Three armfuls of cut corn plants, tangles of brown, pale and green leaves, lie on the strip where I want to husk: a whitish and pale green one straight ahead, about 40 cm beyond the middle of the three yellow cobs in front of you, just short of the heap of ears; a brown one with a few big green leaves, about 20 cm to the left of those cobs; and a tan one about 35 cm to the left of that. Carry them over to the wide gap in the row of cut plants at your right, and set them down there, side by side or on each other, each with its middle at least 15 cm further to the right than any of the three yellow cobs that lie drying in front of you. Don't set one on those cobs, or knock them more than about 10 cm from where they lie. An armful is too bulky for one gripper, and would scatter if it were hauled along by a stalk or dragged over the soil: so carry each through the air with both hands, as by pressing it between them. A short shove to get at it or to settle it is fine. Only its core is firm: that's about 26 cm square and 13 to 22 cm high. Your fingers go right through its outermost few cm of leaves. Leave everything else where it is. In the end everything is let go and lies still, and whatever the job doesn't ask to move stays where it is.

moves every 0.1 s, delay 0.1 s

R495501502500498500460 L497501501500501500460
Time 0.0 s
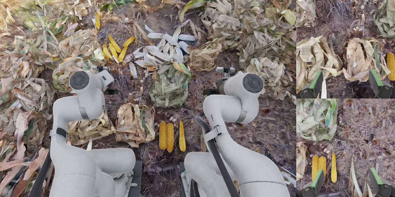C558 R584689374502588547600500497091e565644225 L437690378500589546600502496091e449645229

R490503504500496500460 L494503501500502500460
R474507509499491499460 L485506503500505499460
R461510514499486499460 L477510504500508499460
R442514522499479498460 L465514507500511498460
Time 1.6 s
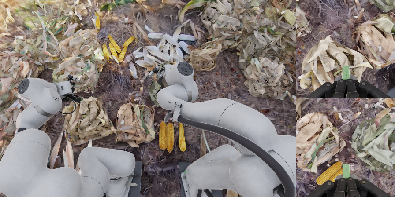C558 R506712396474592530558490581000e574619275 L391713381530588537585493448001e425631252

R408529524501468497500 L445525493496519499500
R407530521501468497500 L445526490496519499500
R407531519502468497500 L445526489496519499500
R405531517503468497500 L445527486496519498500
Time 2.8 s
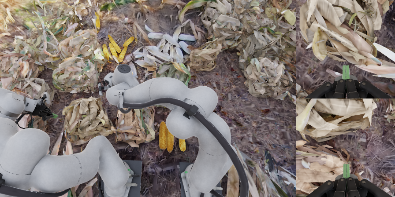C558 R431742400466594506470483594000e533635320 L345740365544590508548484414001e394639276

R461510510502486499500 L476514497500508497500
R477503510501491500500 L484507500500505498500
R487498508501494500500 L489503502500504499500
R493495506500496499500 L492500502500503500500
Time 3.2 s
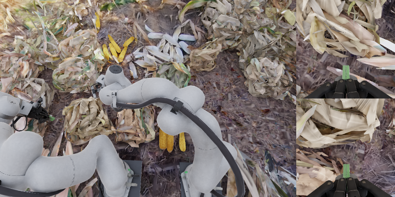C558 R422745402466594504461481590000e527641325 L341744364546588507544484412001e388645276

R496494504500497499500 L494500501499503500500
R497495503 L494500501
R497496503 L495500501
R498497503 L495501502
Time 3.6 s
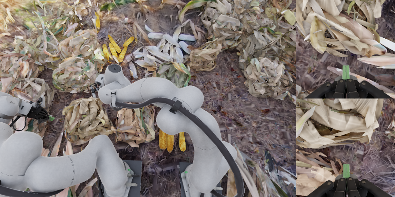C558 R421744403466594504459482589000e526642326 L340743364546588506543484411001e387646277

R499499502 L497501501
R499500502 L498501500
hold
hold
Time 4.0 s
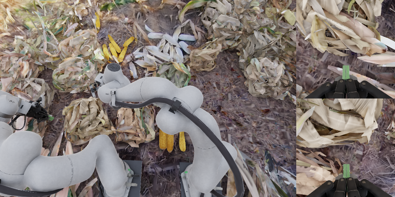C558 R421744403466594504458482589000e526643326 L339744365547588505542483411001e386647277

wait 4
R500504499 L501503500
R500508499 L502508500
R498521498 L504520501
R496533497 L506532503
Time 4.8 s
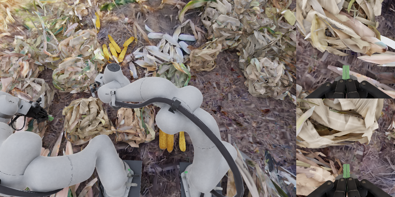C558 R421746403467594503458483589000e525644327 L339745364547588504541483411001e385648277

R493550497 L509549506
R490563498 L510562509
R487568497 L513567511
R485567497 L515566513501497500500
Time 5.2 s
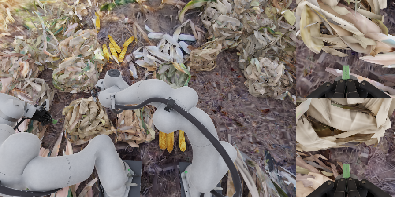C558 R420761401468595501458484589000e522650330 L341759364547588503539482410001e382653277

R480551496502501502500 L518552515501497500500
R475536495503501502500 L520538516501496501500
R471519494503501502500 L522522517501496501500
R469508492503501502500 L524511516500496502500
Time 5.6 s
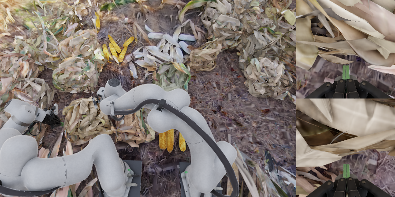C558 R415776398467594501457484589000e517658333 L347773367548587504539482410001e378659278

R468502492502502502500 L525506515500497502500
R469501492502503501500 L526503516500497503500
R471502492502503501500 L527501516500497503500
R472503492502503500500 L529500515500497502500
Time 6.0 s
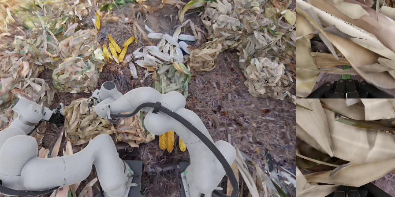C558 R408776396467594502456483588000e514661333 L352775370547588504539483409001e378659278

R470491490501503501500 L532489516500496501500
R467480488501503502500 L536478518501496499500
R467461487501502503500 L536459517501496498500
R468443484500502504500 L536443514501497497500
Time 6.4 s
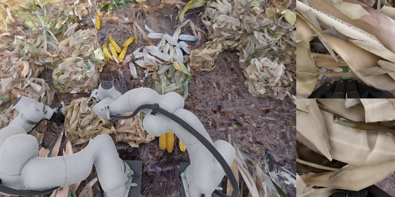C558 R408775398470595503456483588000e513661332 L351772372543590504540485410001e380656278

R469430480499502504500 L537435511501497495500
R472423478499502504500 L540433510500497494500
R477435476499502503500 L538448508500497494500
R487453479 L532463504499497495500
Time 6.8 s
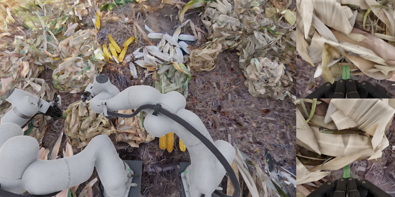C558 R400755396466594504457481588000e514657329 L356753375544590505540485409001e384651275

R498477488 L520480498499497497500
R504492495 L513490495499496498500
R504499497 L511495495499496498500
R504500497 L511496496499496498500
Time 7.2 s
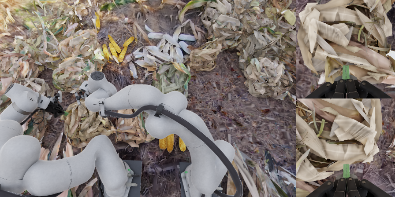C558 R399750394466594503457481588000e515654327 L358749375545589504539485409001e386648275

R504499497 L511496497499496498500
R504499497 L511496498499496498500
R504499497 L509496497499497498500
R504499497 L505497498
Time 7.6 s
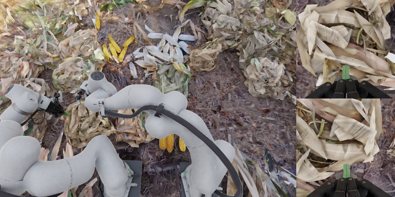C558 R399750394466594503458482589000e515654327 L360748375547588505541483410001e387648274

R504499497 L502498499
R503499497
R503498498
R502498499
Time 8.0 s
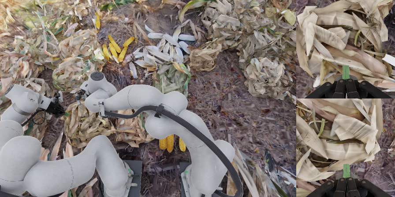C558 R399750393467594504459482589000e515653326 L361748374547588504542482411001e388647274

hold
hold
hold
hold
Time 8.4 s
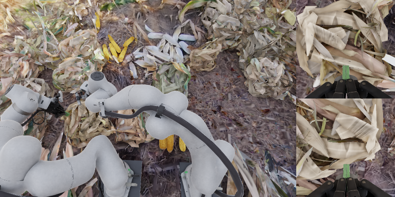C558 R400749393467594504459482589000e515653326 L361748374547588504542482411001e388647274

R498501500
R498500500
R498500500
R498500500
R498500500
R498500500
R498500501
R498500501
R498500501
R501501503500499501500 L497501498
R504501504 L495502495500499500500
R513503508499496501500 L487503486498497499500
R522504513498494502500 L480505476497496498500
R533505518497492502500 L470508464494494497500
